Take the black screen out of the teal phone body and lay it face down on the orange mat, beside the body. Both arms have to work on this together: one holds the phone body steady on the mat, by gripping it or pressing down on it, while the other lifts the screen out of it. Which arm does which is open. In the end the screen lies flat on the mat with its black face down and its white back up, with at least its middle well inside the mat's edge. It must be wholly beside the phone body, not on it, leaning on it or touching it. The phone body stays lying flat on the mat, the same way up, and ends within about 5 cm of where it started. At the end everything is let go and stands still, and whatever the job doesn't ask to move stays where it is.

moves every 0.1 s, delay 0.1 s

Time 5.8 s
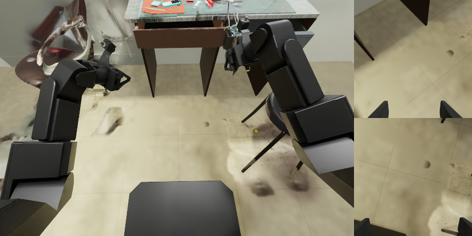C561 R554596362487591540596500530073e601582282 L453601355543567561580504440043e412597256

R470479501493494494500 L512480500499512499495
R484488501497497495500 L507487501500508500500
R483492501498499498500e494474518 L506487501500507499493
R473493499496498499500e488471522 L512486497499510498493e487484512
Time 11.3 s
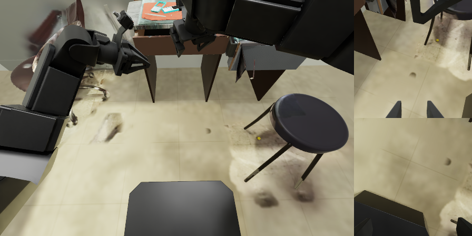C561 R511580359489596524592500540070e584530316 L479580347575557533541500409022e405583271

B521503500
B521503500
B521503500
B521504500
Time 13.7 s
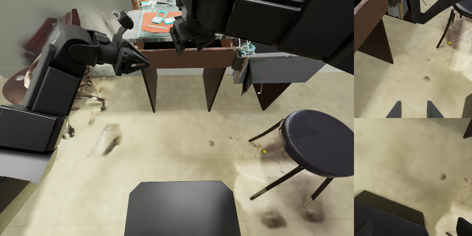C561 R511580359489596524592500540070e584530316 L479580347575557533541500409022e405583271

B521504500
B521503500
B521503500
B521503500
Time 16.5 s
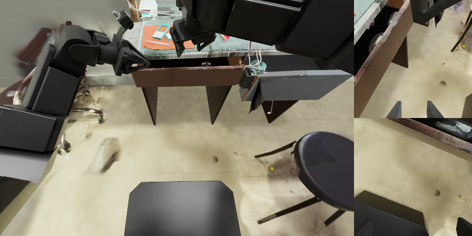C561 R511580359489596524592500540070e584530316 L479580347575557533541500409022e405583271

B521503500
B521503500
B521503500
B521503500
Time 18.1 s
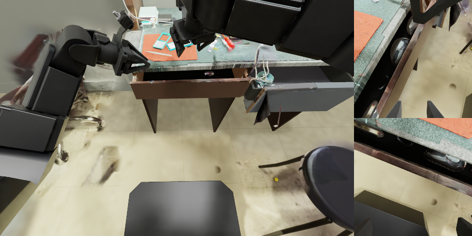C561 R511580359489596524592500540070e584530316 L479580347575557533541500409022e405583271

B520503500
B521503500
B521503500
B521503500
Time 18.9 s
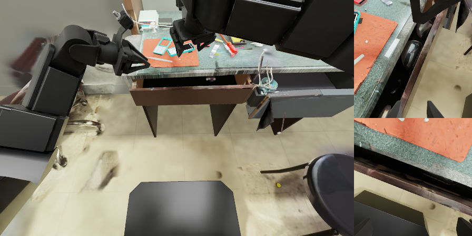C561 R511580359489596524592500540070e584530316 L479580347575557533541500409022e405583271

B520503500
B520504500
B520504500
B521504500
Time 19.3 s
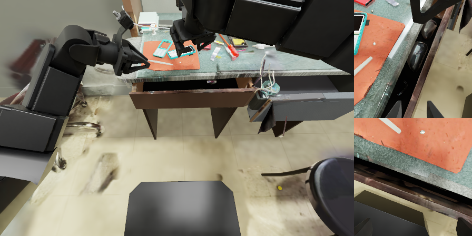C561 R511580359489596524592500540070e584530316 L479580347575557533541500409022e405583271

B521503500
B521503500
B521503500
B520503500
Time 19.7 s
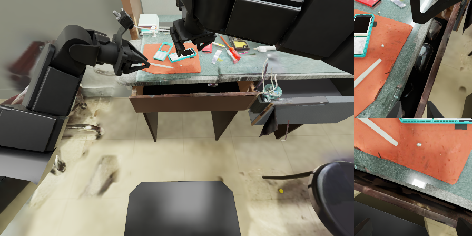C561 R511580359489596524592500540070e584530316 L479580347575557533541500409022e405583271

B520503500
B520503500
B520503500
B521503500
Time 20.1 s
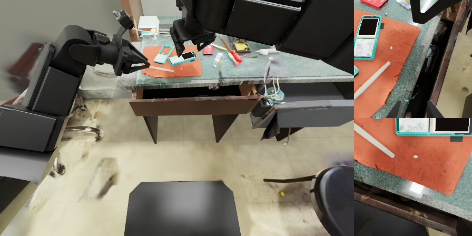C561 R511580359489596524592500540070e584530316 L479580347575557533541500409022e405583271

B521503500
B521503500
B521503500
B520503500
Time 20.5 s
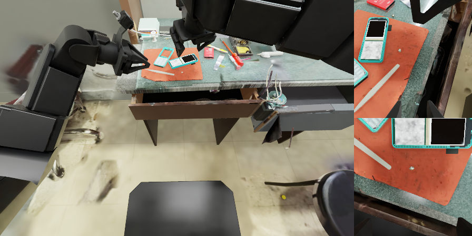C561 R511580359489596524592500540070e584530316 L479580347575557533541500409022e405583271

B520503500
B520503500
B520503500
B520504500
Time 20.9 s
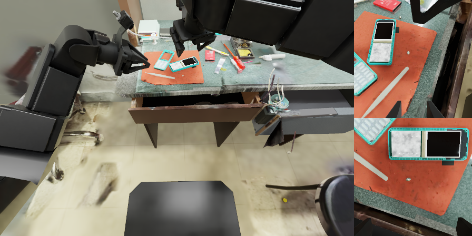C561 R511580359489596524592500540070e584530316 L479580347575557533541500409022e405583271

B520504500
B521504500
B521503500
B521503500
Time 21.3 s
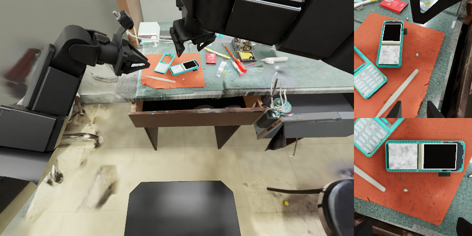C561 R511580359489596524592500540070e584530316 L479580347575557533541500409022e405583271

B521503500
B520503500
B520503500
B520503500
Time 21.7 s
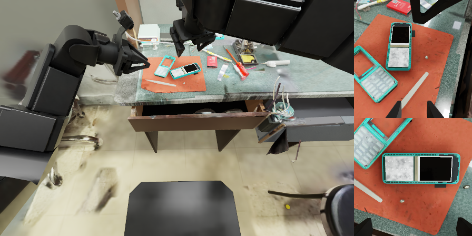C561 R511580359489596524592500540070e584530316 L479580347575557533541500409022e405583271

B520503500
B521503500
B521503500
B521503500
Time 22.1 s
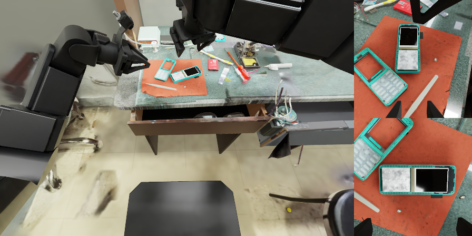C561 R511580359489596524592500540070e584530316 L479580347575557533541500409022e405583271

B521503500
B515503500
B510502500
B506502500
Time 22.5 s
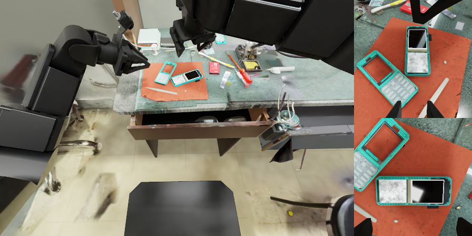C561 R511580359489596524592500540070e584530316 L479580347575557533541500409022e405583271

hold
hold
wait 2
R503506500496500498500 L512507504
R505514500492500497500 L525515508
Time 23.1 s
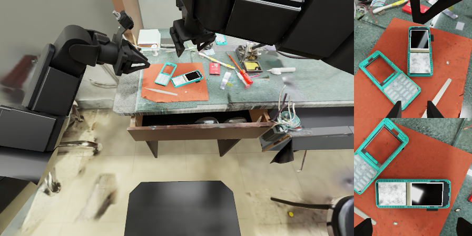C561 R511580359489596524592500540070e584530316 L479580347575557533541500409022e405583271

R508519503491502496500 L535520508
R506523503491502496500e489490504 L535522507
R503525501491501496500e486487505 L530524508
R507520505493500494500 L528526509499501500500
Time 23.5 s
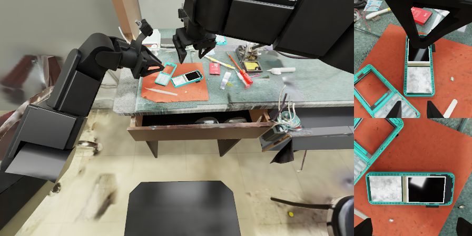C561 R513589358493599510592502540070e582530317 L490587350575556534541501409022e414587275

R505518506494501496500 L525528507
R504520504495502497500 L519529505
R501522500495501497500e487498503 L513526503
R500523496494500498500e487496503 L510523502
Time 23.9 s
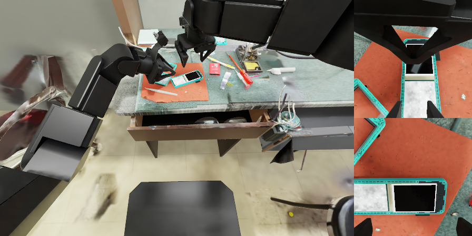C561 R515595361497600504592501539070e579528318 L499596354576556534540502408022e421590277

R502516499497499496500 L509519500
R501504503 L506517499
R499502503 L503515498
R498502501 L501515498
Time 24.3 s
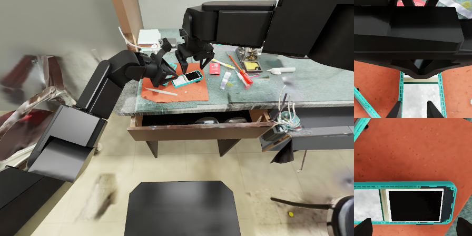C561 R516601360499600499592501539070e576528318 L501601355576556534540501408022e423591277

R497502501e493490502 L502514498
R497503500e493489502 L502513498
R499500502 L502513497
R499499503 L502513497
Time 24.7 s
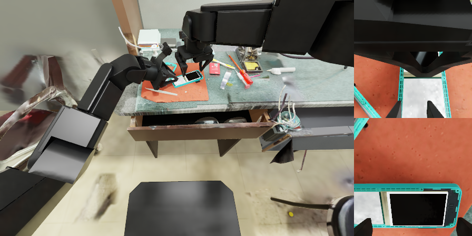C561 R516602359499600498592501539070e575527319 L501605355576556534540501408022e423591276

L502510497
L502508498
Re496494501 L502508497
Re496494501 L502508497
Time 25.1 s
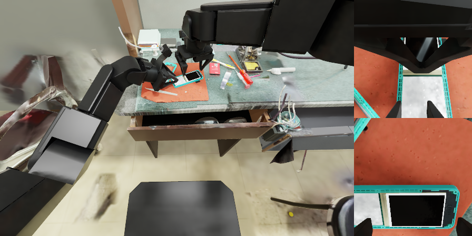C561 R516602360499600499592501539070e575526319 L501606355576555534540501408022e423592276

R499498501 L502507497
R498497501 L503507497
R499498501 L502507497
R499498501 L502507497
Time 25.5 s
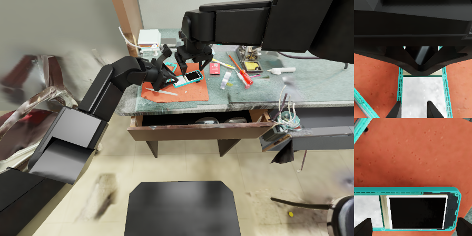C561 R516603360500600499592500539070e574526319 L501606355576555534540501408022e423592276

L502506497
L501506498
L502506497
L501506498
L501506497
L501506497
L501506497
L501506497
R500503499 L501506498
R501506499 L501506498
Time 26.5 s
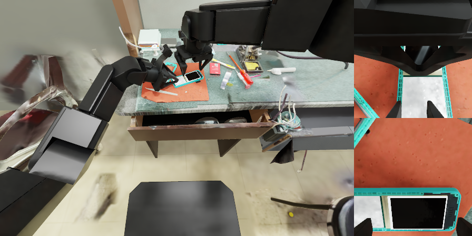C561 R516602360500600499592500539070e573525319 L501606355576555534540501408022e423592276

R501509498 L501506498
R502511497 L501506498
R501512496 L501506498
R501515495 L501506498
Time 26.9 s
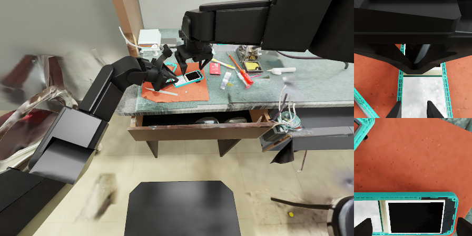C561 R516603361500600501592500539070e573525319 L501606355576555534540501408022e423592276

R500516494 L501506498
R501513494 L501506497
R500510494 L501506498
R501508495 L501506498
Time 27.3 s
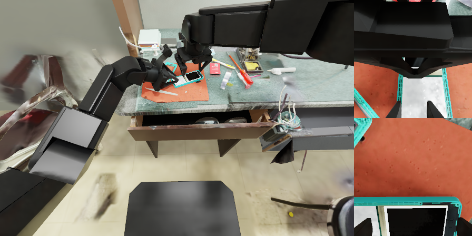C561 R516605361500600501592500539070e573526319 L501606355576555534540501408022e423592276

R501508495 L501506498
R501508495 L501506498
R501507496 L501506498
R500503498 L501506498
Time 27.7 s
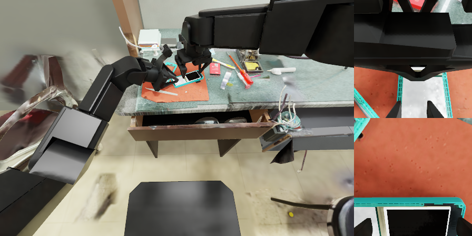C561 R516606360500600500592500539070e573527319 L501606355576555534540501408022e423592276

R500500499 L501506498
L501506498
L501506498
L501506498
L501506497
L501506498
R500500500500501501495 L501506497
R500500500500501501495 L501506498
R501501499500500500492 L501506497
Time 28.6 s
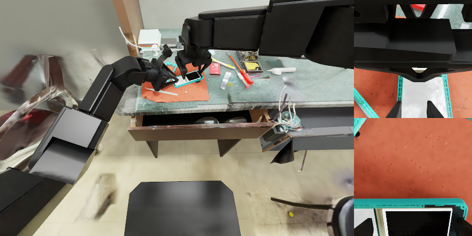C561 R516607360500600500592500539067e573528319 L501606355576555534540501408022e423592276

R501502499499500500492 L501506497
R501501500499500500492 L501506497
R501500500500501500492 L501506497
R501500500500501500492 L501506497
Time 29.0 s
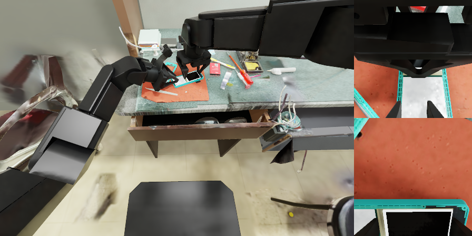C561 R516607360500600500592500539057e573528319 L501606355576555534540501408022e423592276

R500500499500500500492 L501506497
R500500499500500500492 L501506497
R500500499500500500495 L501506498
R500500500500500500495 L501506497
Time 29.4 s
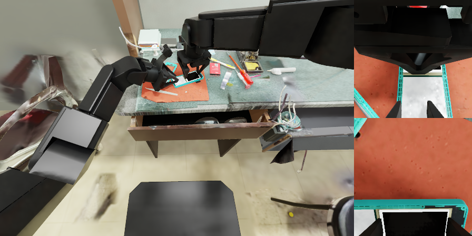C561 R516607360500600500592500539052e573528319 L501606355576555534540501408022e423592276

R500500500500500500506 L501506498
L501506498
L501506498
L501506497
L501506498
L501506497
R500491499 L501506497
R500482500 L501506497
R497468497499500505500 L501506497
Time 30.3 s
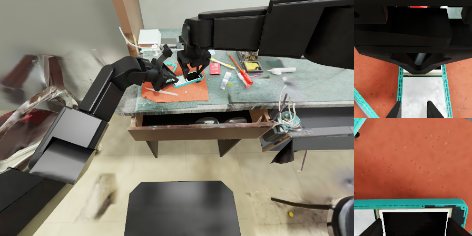C561 R516607360500600499592500538052e574528319 L501606355576555534540501408022e423592276

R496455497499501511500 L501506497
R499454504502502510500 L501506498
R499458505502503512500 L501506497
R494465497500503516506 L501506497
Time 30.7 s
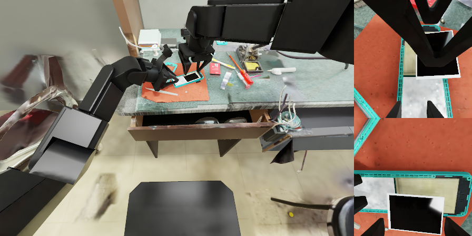C561 R515600356491599495592510537050e579526318 L501606355576555534540501408022e423592276

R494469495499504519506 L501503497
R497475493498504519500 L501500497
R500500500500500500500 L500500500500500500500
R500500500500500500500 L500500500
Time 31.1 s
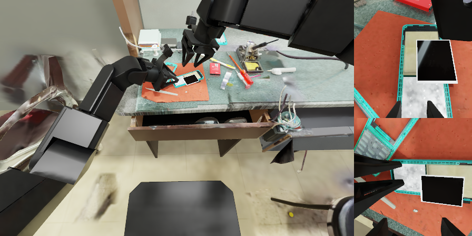C561 R512590354468594493589533531044e589528315 L501606355576556534540501409022e423592276

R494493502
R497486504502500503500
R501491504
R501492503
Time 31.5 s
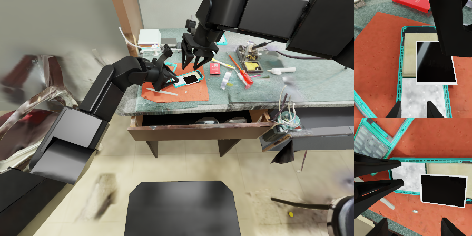C561 R511592353467594491589534530044e589529315 L502606355576555534540501409022e424592276

R501492503
R503493505503498494514 L499504498498500501500
R506494507505497488508 L499508496498501502500
R504497508506497484512 L499507496
R498499507506495484507 L499507496
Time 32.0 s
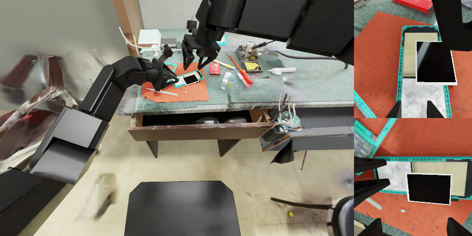C561 R514593354474596493591527532054e588527315 L502606355576555534540501409022e424592276

R496505505504495487511 L499507496
R500508506504498491507 L499507497
R502507507503499493500 L499507496
R500505505502499494500 L499507496
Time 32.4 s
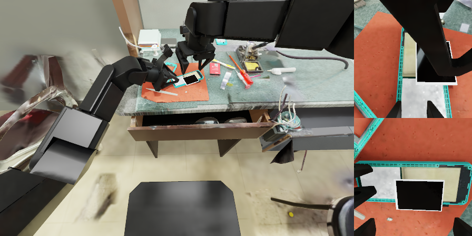C561 R514596354491600498592509538065e580524318 L502606355576555534540501409022e424592276

R498504504502499495500 L499507496
R498502504502499496500 L499507496
R499500504502499497500e490490502 L499507497
R498501504e491491502 L499507496
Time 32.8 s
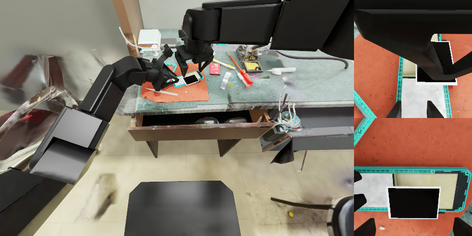C561 R515600355498600500592502539065e577524318 L502606355576555534540501409022e424592276

R498499504 L499507497
R497497507 L499507496
R498496505 L499507497
R498496504 L499507497
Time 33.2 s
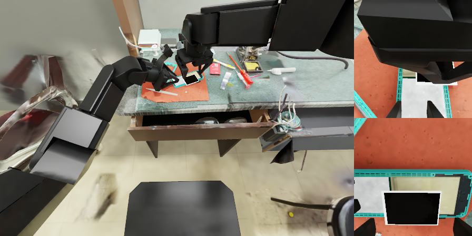C561 R515602355498600499592502539065e576524319 L502606355576555534540501409022e424592276

R497496503 L499507496
R497496503 L499507497
R497496503 L499507497
R497495503 L499507496
R497495503 L499507497
R499495504 L499507497
R500495504 L499507496
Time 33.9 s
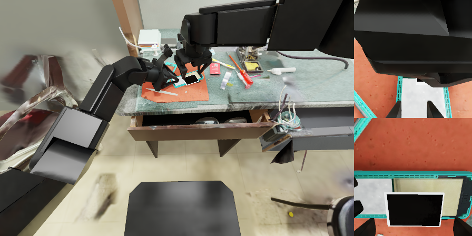C561 R515602355499600500592501540065e575523319 L502606355576555534540501409022e424592276

R500497502 L499507497
L499507497
L499507497
L499507497
L499507496
L499507496
R500504499 L499507497
R500508499499501500500 L499507497
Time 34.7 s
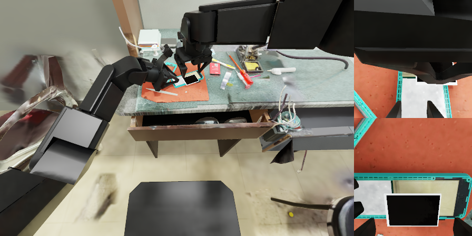C561 R515601356499600501592501540065e575523319 L502606355576555534540501409022e424592276

R500511497 L499507496
R500512497 L499507497
R500515495 L499507496
R501517494497501500500 L499507497
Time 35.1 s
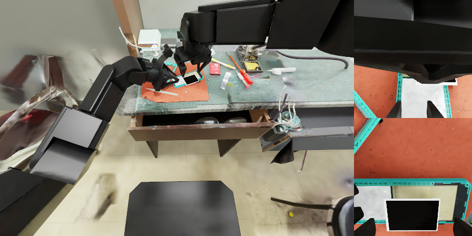C561 R514602357499600502592500539065e574523319 L502606355576555534540501409022e424592276

R501517494497501500500 L499507497
R501514495 L499507497
R501511496 L499507497
R500509496 L499507496
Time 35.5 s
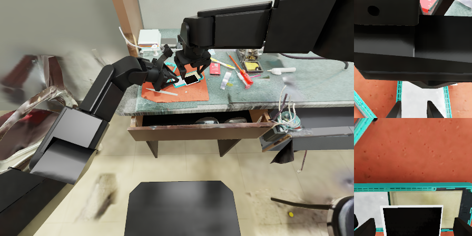C561 R514605357499600501592500538065e574525319 L502606355576555534540501409022e424592276

R500509495 L499507497
R500509495 L499507496
R501509495 L499507497
R501506496 L499507497
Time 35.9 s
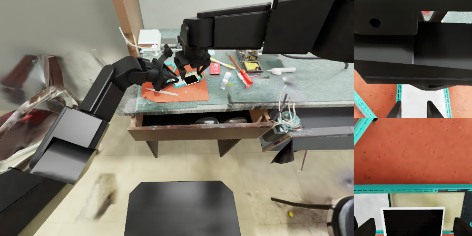C561 R514606356499600500592501538065e573526319 L502606355576555534540501409022e424592276

R501502498 L499507497
L499507496
L499507496
L499507496
L499507496
L499507497
L499507497
R500500500500500500495 L499507496
R501501500500500500495 L499507496
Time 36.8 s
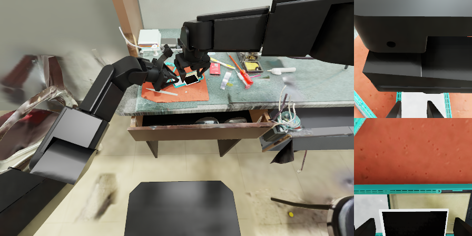C561 R514607356499600500592501538065e573527319 L502606355576555534540501409022e424592276

R500501500500500500492 L499507497
R500501499500500500492 L499507497
R500501500500500500492 L499507497
R500501499499500500492 L499507497
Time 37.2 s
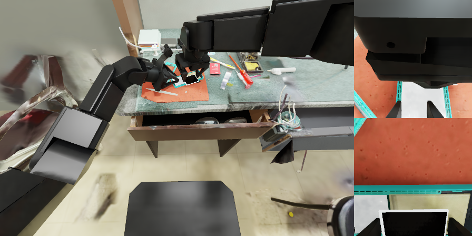C561 R514607356499600500592501538054e573527319 L502606355576555534540501409022e424592276

R500501499499500500492 L499507496
R500501500500500500492 L499507497
R500501500500500500495 L499507496
R501500499500500500506 L499507496
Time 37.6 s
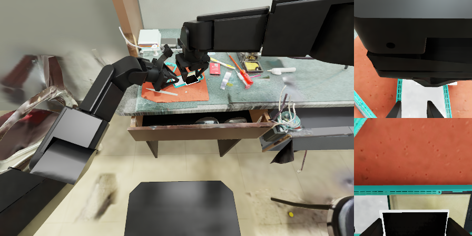C561 R514607356499600500592501539052e573527319 L502606355576555534540501409022e424592276

L499507497
L499507497
L499507497
L499507497
L499507496
L499507497
L499507496
R500497500 L499507496
R499494500 L499507497
R499490500 L499507497
R499487500 L499507497
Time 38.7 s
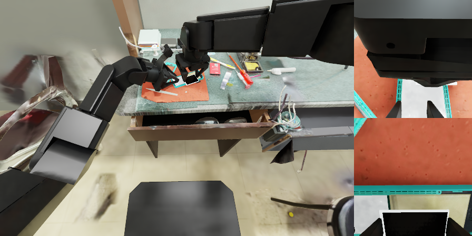C561 R514607356499600500592501539052e573527319 L502606355576555534540501409022e424592276

R499487501 L499507497
R499487503 L499507496
R500487504 L499507497
R500488504 L499507497
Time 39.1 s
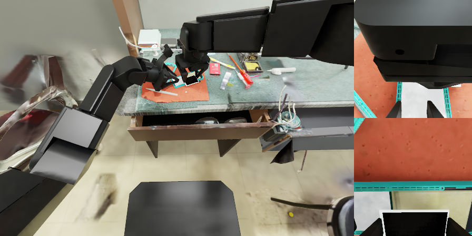C561 R514607355499600499592501539052e573527319 L502606355576555534540501408022e424592276

R500489505 L499507497
R502491506 L499507497
R502494504 L499507497
R501497502 L499507497
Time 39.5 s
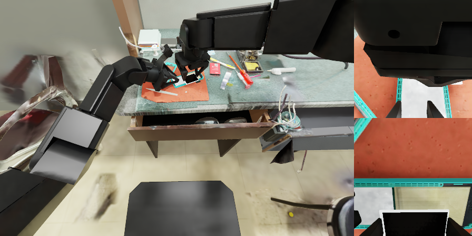C561 R514605355499600500592501539052e574525319 L502606355576555534540501408022e424592276

L499507497
L499507497
L499507497
L499507497
L499507497
L499507497
L499507497
R500491500 L499507497
R500481500 L499507497
R498469499499501505500 L499507497
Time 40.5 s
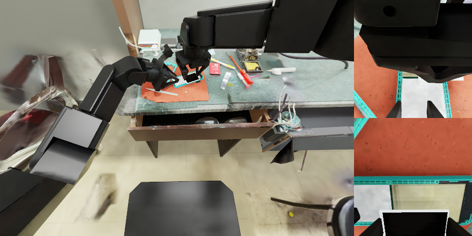C561 R514604355500600499592501539052e574525319 L502606355576555534540501408022e424592276

R497463496498502511500 L499507497
R500472497499502510500 L499507497
R500481495499502512500 L499507497
R495485491497502516500 L499507497
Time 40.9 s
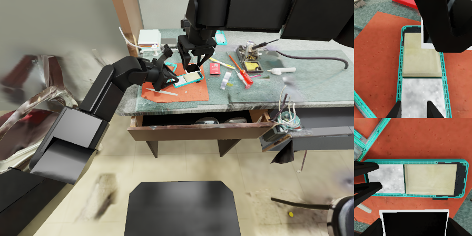C561 R514591355488599497593512536052e581520317 L502606355576555534540501408022e424592276

R496487490496503519500 L499504497
R498495488495504519500 L499501497
R497501486495503518500 L499495497
R496500487495503518500 L499489497
